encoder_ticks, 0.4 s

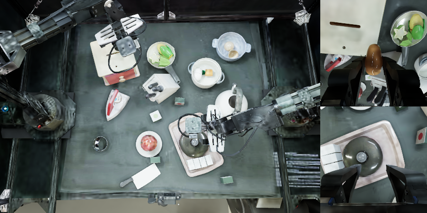R joints 17 -4 36 -10 38 24, -85 -117 82, 0 35 -94, 100 -1 0, 47. L joints 37 3 5 -11 79 103, 203 141 180, -13 -14 -98, 42 -90 7, 25. Camera -196 25 925, 24 1 -97, -1 -100 -1
2237,1999,2463,1936,2477,2324,47,2471,2088,2105,1925,2946,3220,25

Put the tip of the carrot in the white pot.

2237,1999,2463,1936,2477,2324,46,2410,2171,1991,1912,2934,3066,18
